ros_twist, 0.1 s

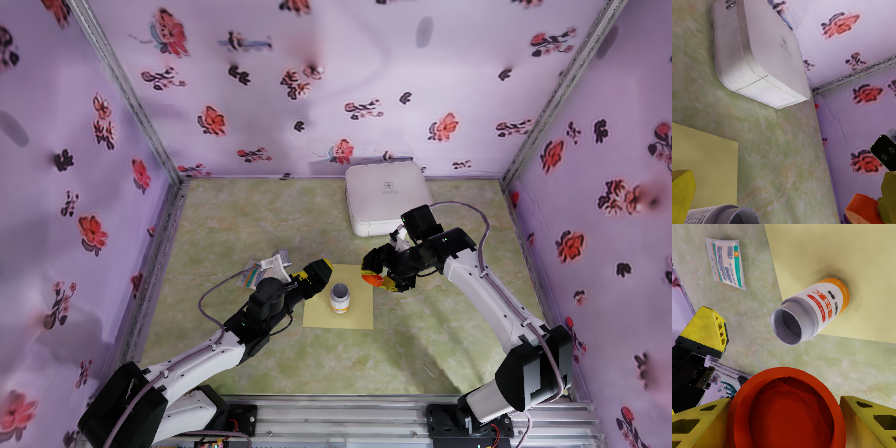R 288 -74 198, 4 65 -76, -23 -73 -64, 53. L 314 61 188, 78 -58 -24, -13 -52 84, 92. Camera -83 17 985, 55 0 -83, 0 -100 0

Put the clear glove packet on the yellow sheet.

right_twist: {linear: {x: -0.023, y: -0.019, z: -0.064}, angular: {x: -0.37, y: -0.52, z: 0.26}}
right_gripper: {position: 0.038}
left_twist: {linear: {x: 0.028, y: 0.093, z: -0.067}, angular: {x: 0.11, y: 0.56, z: 0.42}}
left_gripper: {position: 0.093}
